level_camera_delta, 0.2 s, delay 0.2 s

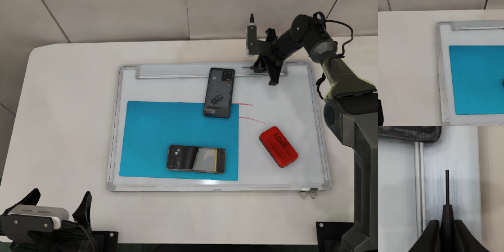R 164 842 519, -36 92 13, 1 -13 99, 10. L -277 614 100, 7 50 86, 100 -4 -6, 100. Camera 874, -5 93 37, 100 5 0

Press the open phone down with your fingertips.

R500500500500500500515 L500500500500500500427
